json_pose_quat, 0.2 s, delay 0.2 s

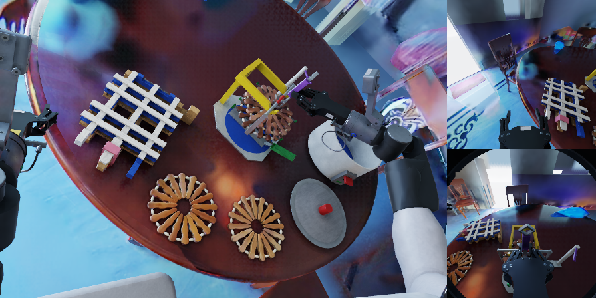R 532 -389 216, 73 58 -36, 62 -78 1, 18. L 465 219 177, 81 -11 -58, -15 -99 -2, 70. Camera 136 197 697, 38 -51 -77, -22 -86 46
{"right": {"position": [0.532, -0.389, 0.216], "rotation": [0.184, -0.779, -0.275, -0.533], "gripper": 0.018}, "left": {"position": [0.465, 0.219, 0.177], "rotation": [0.026, 0.886, -0.070, 0.458], "gripper": 0.070}}

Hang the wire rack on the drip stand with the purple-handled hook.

{"right": {"position": [0.521, -0.397, 0.206], "rotation": [0.184, -0.782, -0.273, -0.530], "gripper": 0.000}}
